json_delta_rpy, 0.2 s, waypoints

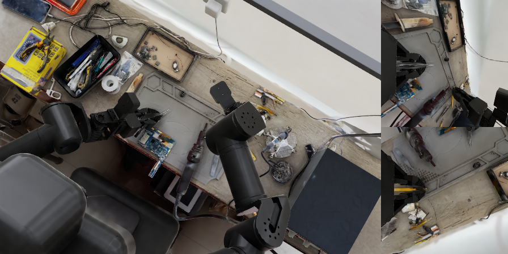R 452 -221 18, 3 6 -100, 89 -46 0, 10. L 358 6 21, 54 -46 -71, -50 -85 18, 7. Camera 219 -201 1363, 12 7 -99, 50 -87 0

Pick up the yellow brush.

{"right": {"grip": 0.04}, "left": {"position": {"x": 0.3, "y": 0.0, "z": 0.1}, "rotation": {"roll": 0.0, "pitch": 0.1, "yaw": 0.0}, "grip": 0.00}}
